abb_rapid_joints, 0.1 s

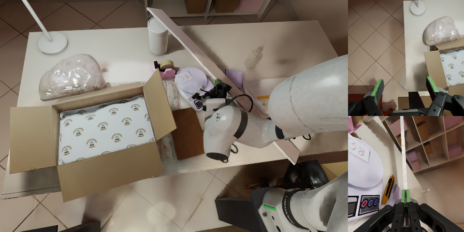R joints 42 17 -4 -148 -118 113 101, 508 -319 135, 92 -32 -25, 9 -44 89, 5. L joints 5 -62 6 -159 2 127 10, 352 541 412, 49 1 -87, 1 -100 0, 91. Camera 109 -14 809, 37 -13 -92, -16 -98 8
T_ROB_R: MoveAbsJ [42.2,16.8,-3.6,-147.6,-117.6,113.1,100.8], vmax, fine, tool0;
T_ROB_R: g_MoveTo 5.0;
T_ROB_L: MoveAbsJ [4.8,-62.2,6.5,-159.4,2.3,126.5,10.0], vmax, fine, tool0;
T_ROB_L: g_MoveTo 90.7;

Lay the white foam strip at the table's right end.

T_ROB_R: MoveAbsJ [42.0,16.0,-3.7,-148.1,-117.8,113.6,100.7], vmax, fine, tool0;
T_ROB_R: g_MoveTo 0.4;
